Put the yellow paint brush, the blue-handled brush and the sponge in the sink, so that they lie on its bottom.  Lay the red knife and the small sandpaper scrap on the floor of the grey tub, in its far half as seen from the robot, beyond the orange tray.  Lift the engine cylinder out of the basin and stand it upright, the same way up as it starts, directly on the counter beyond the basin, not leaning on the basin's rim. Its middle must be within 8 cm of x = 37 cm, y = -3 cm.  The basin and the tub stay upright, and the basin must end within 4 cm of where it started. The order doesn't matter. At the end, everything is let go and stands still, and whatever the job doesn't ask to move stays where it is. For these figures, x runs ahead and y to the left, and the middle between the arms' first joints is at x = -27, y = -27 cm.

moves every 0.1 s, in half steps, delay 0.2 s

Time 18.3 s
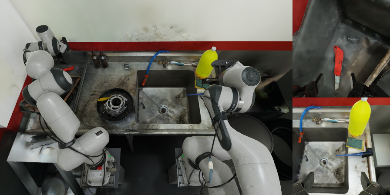C562 R590705385499586551600500501089e577661232 L338766472492599515544517412057e386671353

L604468419496496498500
L606476421496496498500
L608486420496496496500
L608490420496496496500
L606496419496496498500
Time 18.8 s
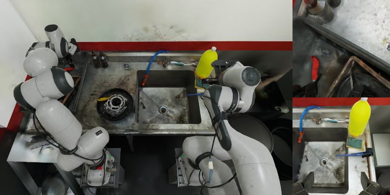C562 R590705385499586551600500501089e577661232 L365755453494599510548512413057e399648337

L608500420496496498500
L608502420496496496500
L606502419496496496500
L606502419496496498500
L608504422496496498500
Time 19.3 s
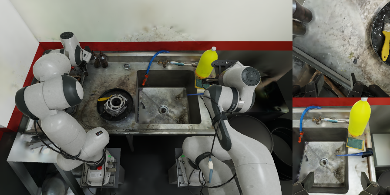C562 R590705385499586551600500501089e577661232 L393754433497600506551506414057e415637322

L606506419496496498500
L606506419496496498500
L606508419496496498500
L606510419
L589520428498498500500
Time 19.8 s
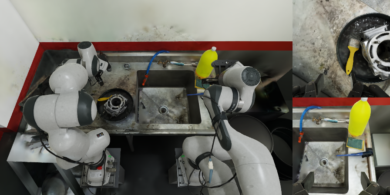C562 R590705385499586551600500501089e577661232 L421754413499600501554502416057e430632306

L579528438
L540536469
L509540491
L492526501
L496512500
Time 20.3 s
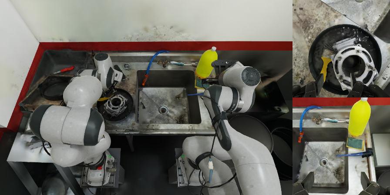C562 R590705385499586551600500501089e577661232 L441760399500600500555500416057e437632295

hold
L498500496
L498502496
hold
hold
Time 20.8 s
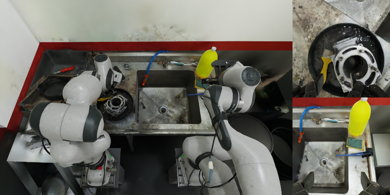C562 R590705385499586551600500501089e577661232 L440762399500600500555500416057e436632298

hold
L496524500500498500500
L496546500
L498572502
L498580504500498500500
L498572504
L500560504
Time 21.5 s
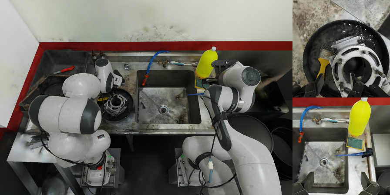C562 R590705385499586551600500501089e577661232 L439773398500600500556500417057e433632305

L500540502
L500530500
L500514502
L498504502
hold
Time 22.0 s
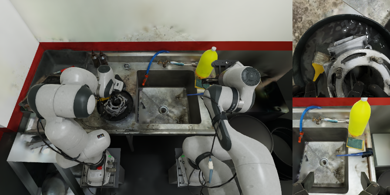C562 R590705385499586551600500501089e577661232 L439785398500600500556500417057e426635318

hold
hold
hold
L500500500500500500460
L500500500500500500460
L500498500500500500460
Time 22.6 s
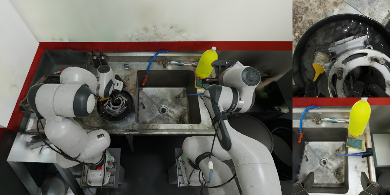C562 R590705385499586551600500501089e577661232 L439785399500600500556500417055e426635318

L500498500500500500460
L502498502500500500467
L500498502500500500467
L500498502500500500467
hold
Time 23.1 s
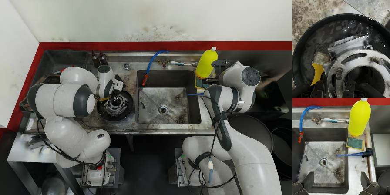C562 R590705385499586551600500501089e577661232 L439785398500600500556500417033e426635318

L500494506
L499490510
L501484516
L501482520
L501472514
L500466506
L500442500
